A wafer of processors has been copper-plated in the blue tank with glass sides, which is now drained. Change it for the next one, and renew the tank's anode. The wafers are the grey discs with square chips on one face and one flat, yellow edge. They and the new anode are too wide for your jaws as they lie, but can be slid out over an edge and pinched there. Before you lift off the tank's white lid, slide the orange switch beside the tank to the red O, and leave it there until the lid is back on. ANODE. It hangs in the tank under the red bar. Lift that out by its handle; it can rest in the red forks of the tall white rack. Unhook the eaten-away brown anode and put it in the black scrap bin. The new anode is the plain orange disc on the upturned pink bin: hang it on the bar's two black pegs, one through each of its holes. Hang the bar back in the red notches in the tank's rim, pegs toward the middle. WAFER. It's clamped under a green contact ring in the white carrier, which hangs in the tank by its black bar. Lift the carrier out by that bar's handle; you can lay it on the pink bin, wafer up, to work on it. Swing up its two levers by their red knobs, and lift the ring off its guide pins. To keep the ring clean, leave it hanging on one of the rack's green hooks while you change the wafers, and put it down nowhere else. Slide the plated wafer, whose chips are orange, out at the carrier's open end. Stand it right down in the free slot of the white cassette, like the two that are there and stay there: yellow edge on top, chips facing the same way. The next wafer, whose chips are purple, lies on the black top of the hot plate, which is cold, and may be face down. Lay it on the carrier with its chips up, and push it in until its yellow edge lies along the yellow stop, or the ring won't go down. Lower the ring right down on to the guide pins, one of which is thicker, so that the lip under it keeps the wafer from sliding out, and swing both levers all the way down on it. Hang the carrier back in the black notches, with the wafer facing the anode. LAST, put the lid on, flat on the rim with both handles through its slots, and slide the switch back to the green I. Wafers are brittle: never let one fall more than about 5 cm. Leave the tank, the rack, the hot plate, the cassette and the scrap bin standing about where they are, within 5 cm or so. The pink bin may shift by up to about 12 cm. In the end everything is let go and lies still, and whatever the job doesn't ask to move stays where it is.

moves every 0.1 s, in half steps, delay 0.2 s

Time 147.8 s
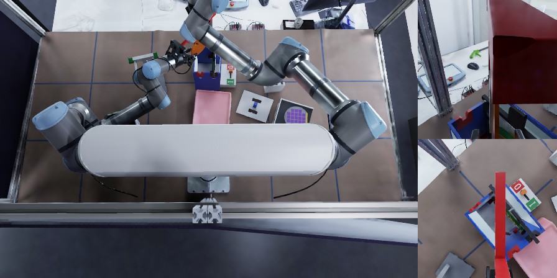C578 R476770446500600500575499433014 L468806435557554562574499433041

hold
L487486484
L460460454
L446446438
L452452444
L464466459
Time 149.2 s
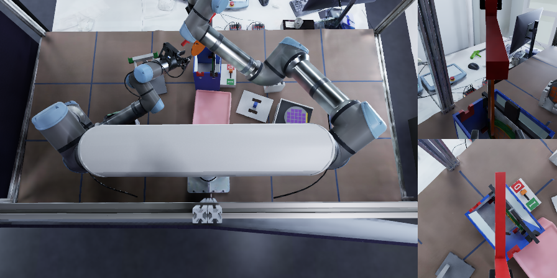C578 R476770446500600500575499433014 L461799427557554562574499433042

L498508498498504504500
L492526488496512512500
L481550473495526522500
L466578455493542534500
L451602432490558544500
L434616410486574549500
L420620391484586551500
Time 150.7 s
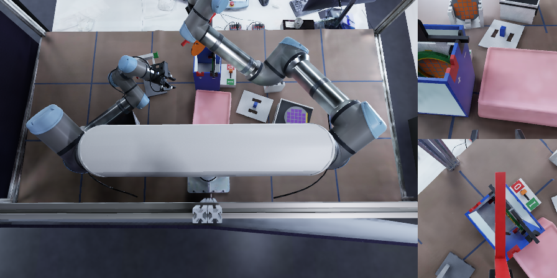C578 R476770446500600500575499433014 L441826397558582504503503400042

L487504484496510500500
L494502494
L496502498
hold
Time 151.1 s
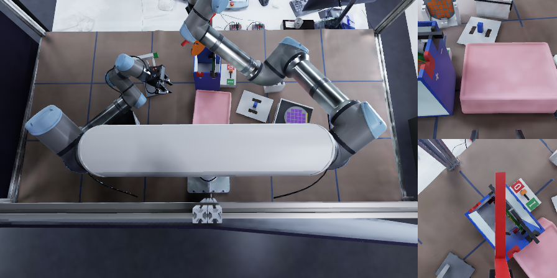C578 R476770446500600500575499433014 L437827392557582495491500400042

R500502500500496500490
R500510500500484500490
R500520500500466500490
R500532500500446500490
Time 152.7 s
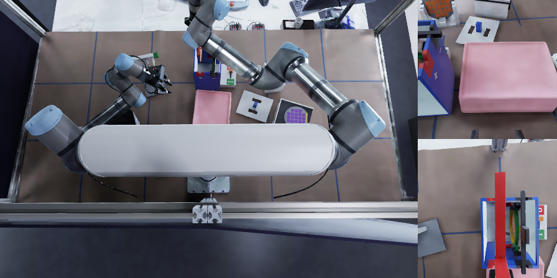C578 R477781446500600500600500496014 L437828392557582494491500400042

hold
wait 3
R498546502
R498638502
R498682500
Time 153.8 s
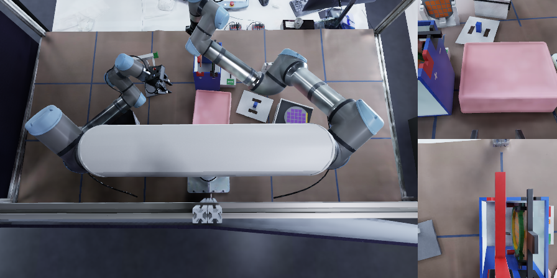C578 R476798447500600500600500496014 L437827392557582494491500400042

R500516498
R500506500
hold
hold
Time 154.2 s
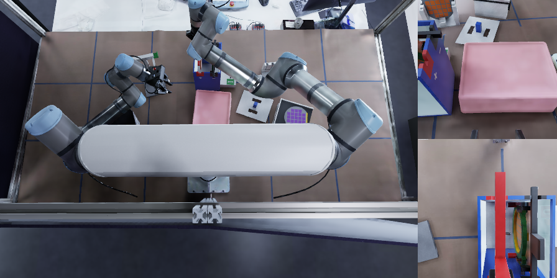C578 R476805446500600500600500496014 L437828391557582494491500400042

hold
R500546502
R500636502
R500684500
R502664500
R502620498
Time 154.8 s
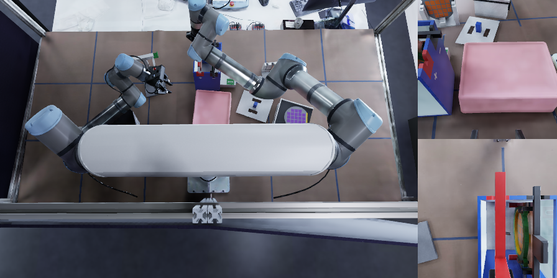C578 R476810447500600500600500496014 L437828391557582494491500400042

R502570498
R502536498
R502514500
hold
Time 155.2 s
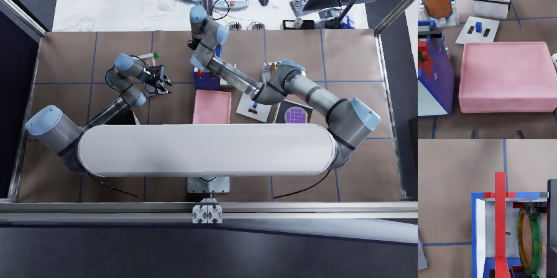C578 R476827446500600500600500496014 L437828391557582494491500400042

R500490502
R500486502
R500486500
R498486502
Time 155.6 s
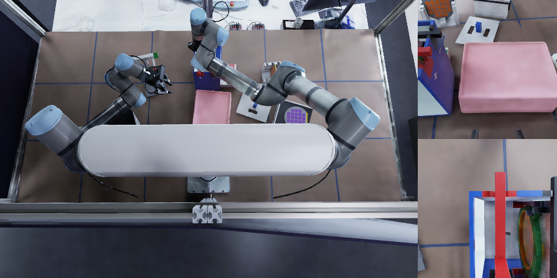C578 R476830446500600500600500496014 L437828391557582494491500400042

R498486502
R498488502
R498492502
hold
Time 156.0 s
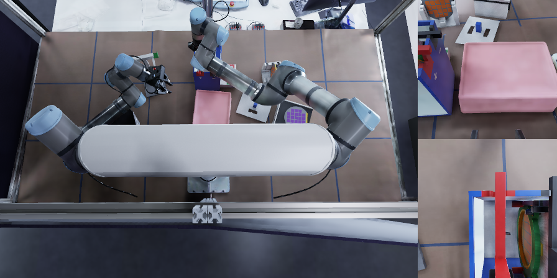C578 R477829446500600500600500496014 L437828391557582494491500400042

hold
hold
R500504500
R500504500
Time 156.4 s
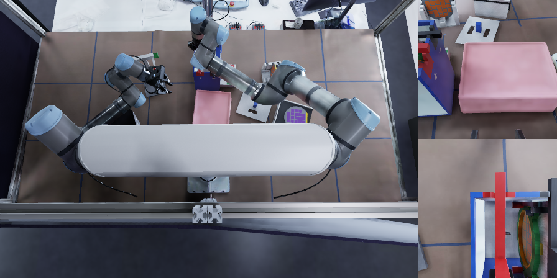C578 R476828446500600500600500496014 L437828391557582494491500400042

R500504500
R500504500
R502504498
R502504498
R502504498
R502504498
R502512498
R502518498
R500518498
R500520500
R500520500
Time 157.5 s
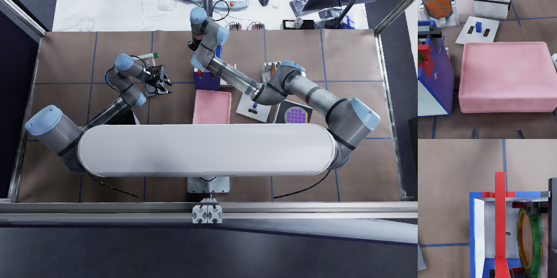C578 R477829446500600500600500496014 L437828391557582494491500400042

R500520500
R500516500
R500516500
R500514500
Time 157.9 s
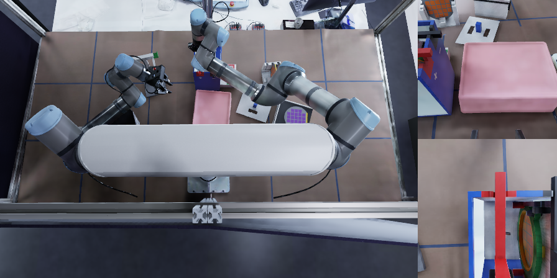C578 R477831446500600500600500496014 L437828391557582494491500400042

R500514500
R500514500
R498514500
R498512500
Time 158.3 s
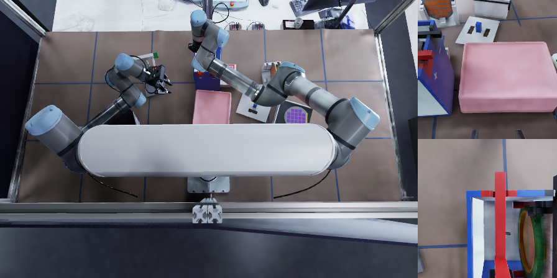C578 R477833446500600500600500496014 L437828391557582494491500400042

R498512500
R498510500
R500510500
R500508500
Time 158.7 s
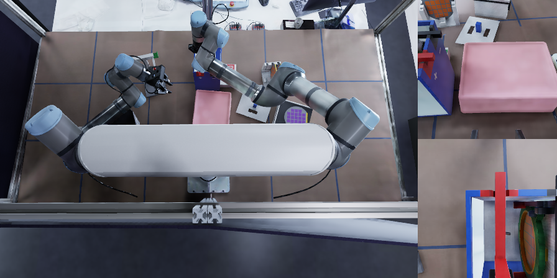C578 R477834446500600500600500496014 L437828391557582494491500400042

R500508500
R500508500
R498508500
R500508500
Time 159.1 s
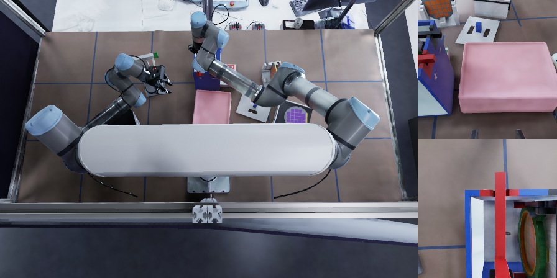C578 R477835446500600500600500496014 L437828391557582494491500400042

R500506500
R500506500
R500506500
R500508500
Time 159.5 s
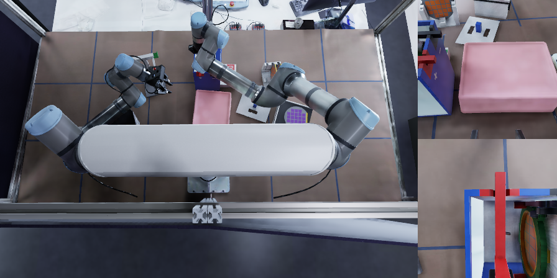C578 R477836446500600500600500496014 L437828391557582494491500400042

R500506500
R498506500
hold
hold
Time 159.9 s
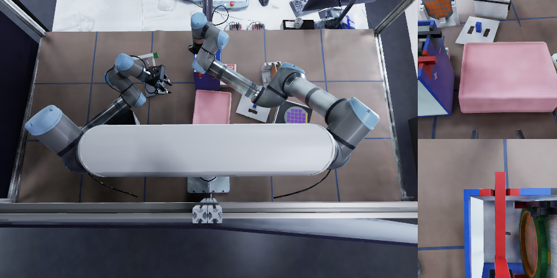C578 R477837446500600500600500496014 L437828391557582494491500400042

hold
hold
R500500500500500500535
R500498500500500500535
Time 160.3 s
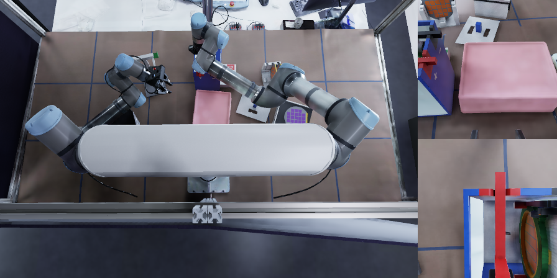C578 R477837446500600500600500496014 L437828391557582494491500400042

R500498500500500500535
R500498500500500500535
R500498500500500500526
R500498500500500500509
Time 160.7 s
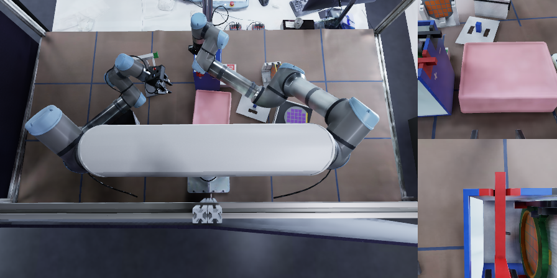C578 R477837446500600500600500496031 L437828391557582494491500400042

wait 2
R498476502
R500434500
R500412500
R502418502
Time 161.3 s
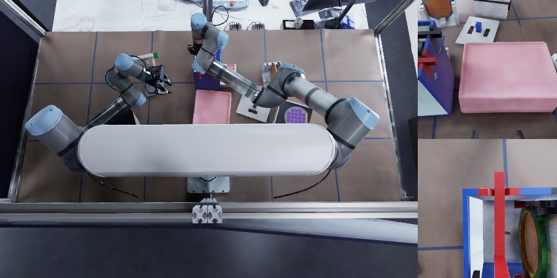C578 R477837446500600500600500496048 L437828391557582494491500400042

R502440502
R500464502
R500480502
R500488504
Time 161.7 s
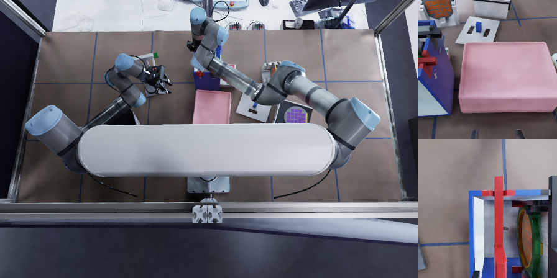C578 R477828446500600500600500496048 L437828391557582494491500400042

R500494504
hold
hold
hold
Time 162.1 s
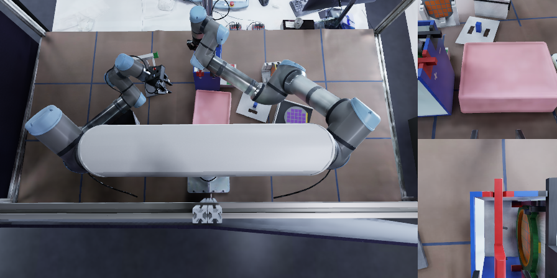C578 R477826446500600500600500496048 L437828391557582494491500400042

R500504500
R500504500
R502504500
R502504498
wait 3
R504502500504500500500
R508500504516496499500
R514496509532494499500
R521484513550492500500
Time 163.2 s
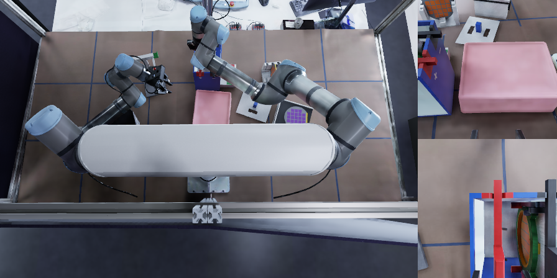C578 R477826447500600501600500496048 L437828391557582494491500400042

R527464515568490503500
R532440511580492507500
R536414505587494513500
R538394495585498519500
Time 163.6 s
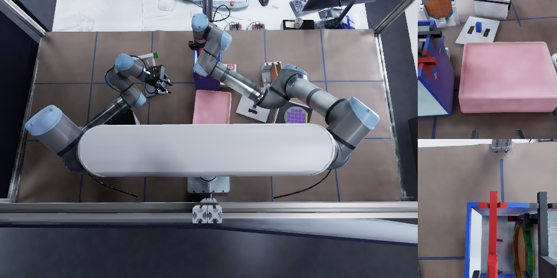C578 R480825448500598519600500499048 L437828391557582494491500400042

R536388489575500521500
R529402485557502518500
R522430487539502515500
R512456492522502509500
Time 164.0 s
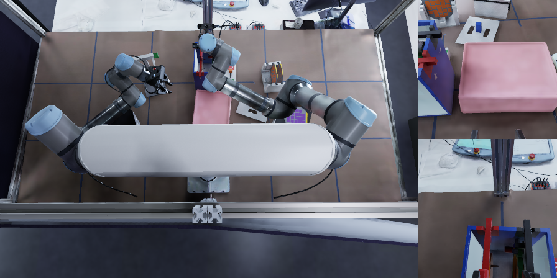C578 R484814448494586551600506502048 L437828391557582494491500400042

R506476494512500506500
R502488496
R500494498
hold
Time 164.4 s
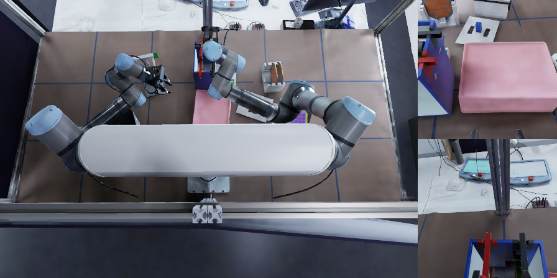C578 R486808447491579561599510502048 L437828391557582494491500400042

hold
hold
hold
R504516498502502498500
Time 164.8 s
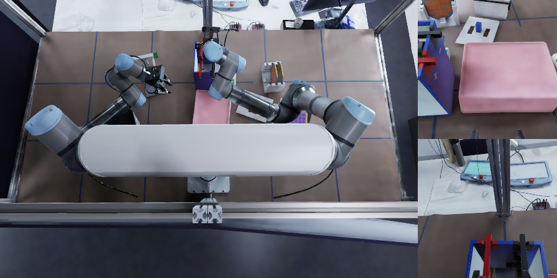C578 R486807447490578562599510503048 L437828391557582494491500400042

R520552491510506492500
R539596478522510487500
R557626464531512481500
R564634453537512481500
R558614454535510483500
R543578464526506489500
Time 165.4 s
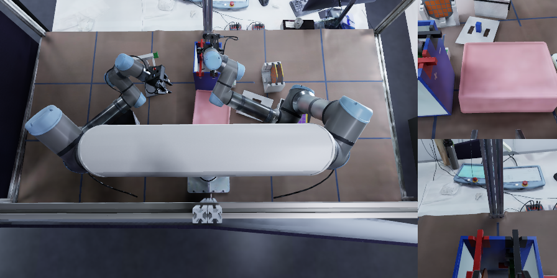C578 R490817445496574568600506500048 L437828391557582494491500400042

R525546475516504493500
R514524487508502496500
R506512494
R504506498
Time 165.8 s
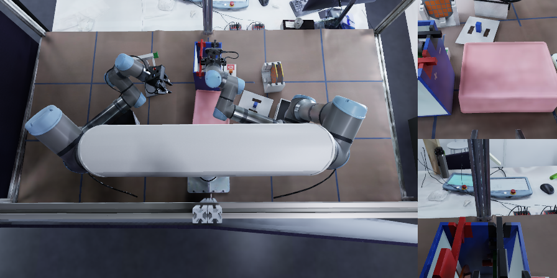C578 R496828441502565576600500497048 L437828391557582494491500400042

hold
hold
hold
hold
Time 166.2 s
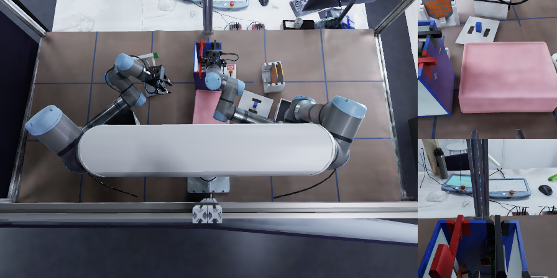C578 R496829440503564577600499497048 L437828391557582494491500400042

hold
R499514520
R500544554
R501560574
R503550568
R502534550
R501518530
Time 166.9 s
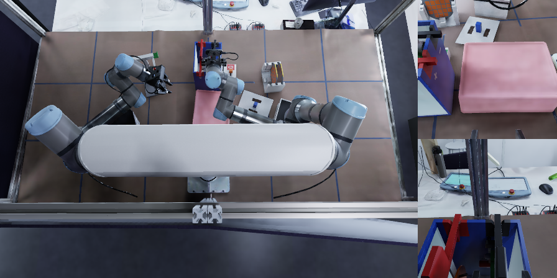C578 R496833444503565576600499497048 L437828391557582494491500400042

R501506516
R500502510
R500498506
hold
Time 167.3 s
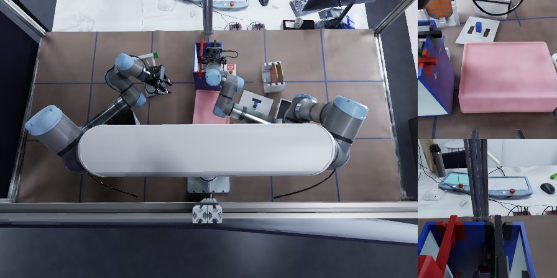C578 R496837449503565576600499497048 L437828391557582494491500400042

hold
hold
hold
hold
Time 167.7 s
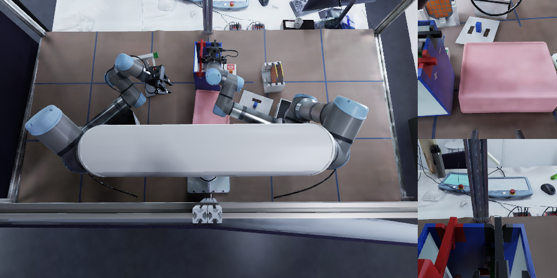C578 R497836449503564576600499497048 L437828391557582494491500400042

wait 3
R500502498500500500460
R500502498500500500460
R500502498500500500460
hold
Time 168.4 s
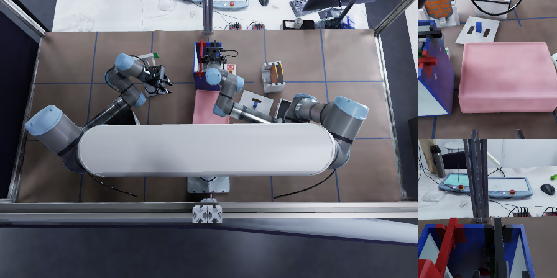C578 R497836449503564577600499497048 L437828391557582494491500400042

R500504498500500500465
R500502500500500500481
R500502500500500500487
R500502500500500500487
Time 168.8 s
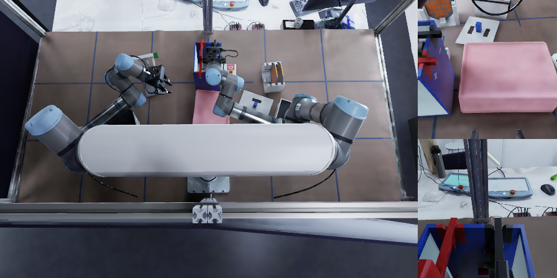C578 R496836449503564577600499497014 L437828391557582494491500400042

R500490500500500500487
R500478500
R500466500
R500456502
R498446504
R498450506
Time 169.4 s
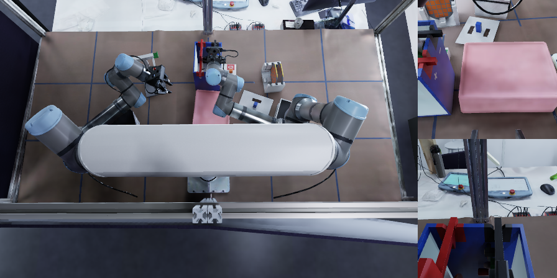C578 R497835448503565576600499497014 L437828391557582494491500400042

R498462504
R500472504
R500480504
R500484506
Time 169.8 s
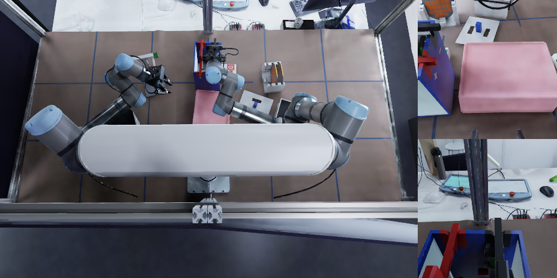C578 R496831448503565576600499497014 L437828391557582494491500400042

R500486506
R500488506
R498490506
R498492504
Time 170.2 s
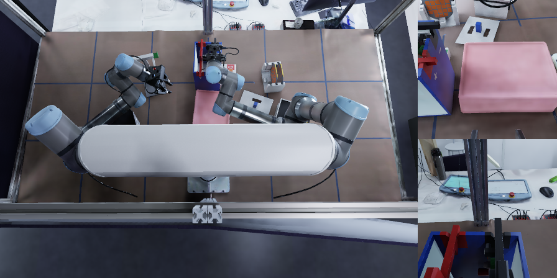C578 R497830449503564576600499497014 L437828391557582494491500400042

R500496502
hold
hold
hold
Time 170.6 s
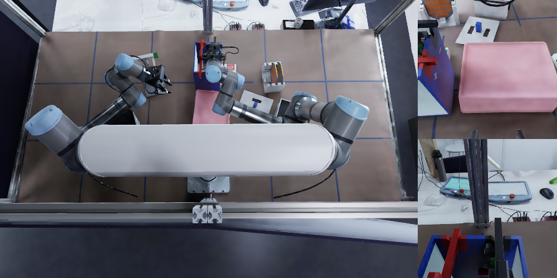C578 R496828449503564577600499497014 L437828391557582494491500400042

R498466500
R496386502
R498310500
R500288498
R502328496
R504386496
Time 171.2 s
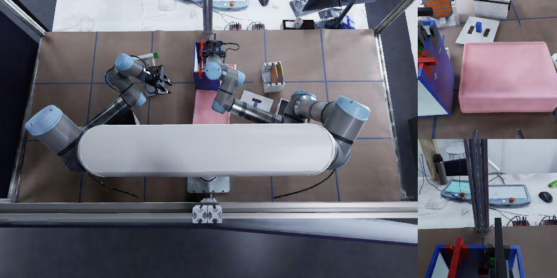C578 R496818450503564577600499497014 L437828391557582494491500400042

R502438496
R502470498
R500486498
R500494500
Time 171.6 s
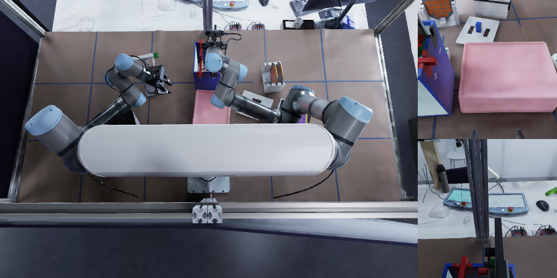C578 R496801449503564577600499497014 L437828391557582494491500400042

hold
hold
hold
hold
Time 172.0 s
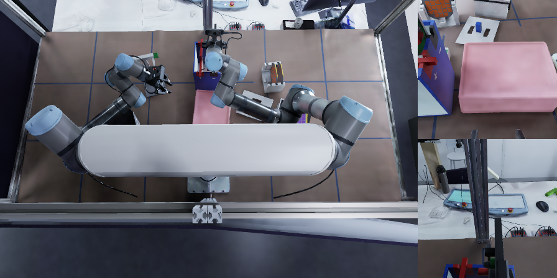C578 R496800449503564577600499497014 L437828391557582494491500400042

R498442504
R498330504
R500274498
R502298496
R502356494
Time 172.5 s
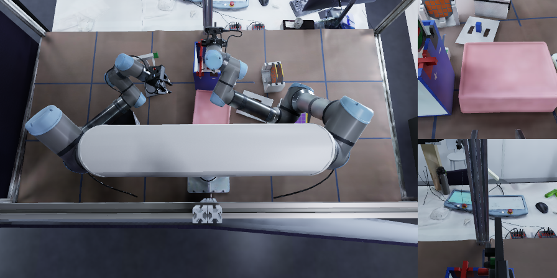C578 R496793450503564577600499497014 L437828391557582494491500400042

R504418494
R502460498
R502480498
R500492500
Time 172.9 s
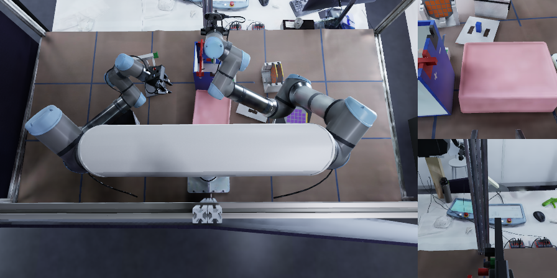C578 R496773449503564577600499497014 L437828391557582494491500400042

hold
hold
hold
hold
